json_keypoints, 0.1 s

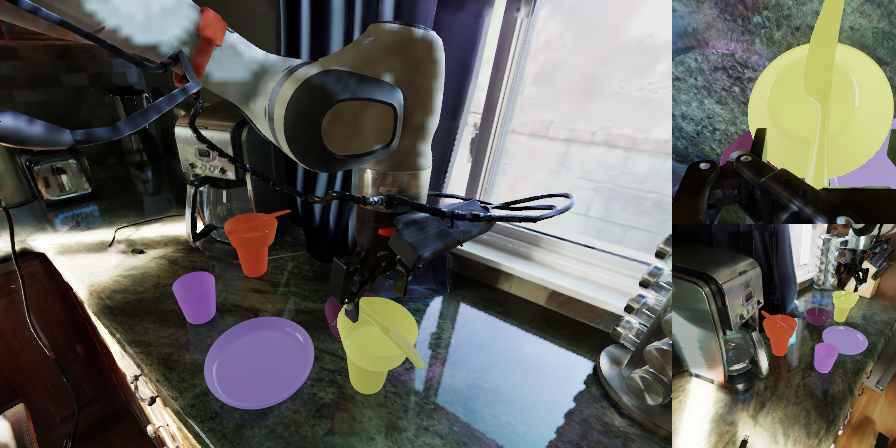R 534 -207 164, 0 0 -100, -97 23 0, 88. Camera 217 -400 493, 67 58 -47, 66 -75 2
{"arm": {"points": [534.2, -207.4, 284.2, 586.4, -219.6, 164.0, 481.1, -194.8, 164.5]}}

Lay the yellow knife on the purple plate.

{"arm": {"points": [535.4, -209.3, 262.9, 568.2, -217.0, 142.8, 501.8, -201.2, 143.0]}}
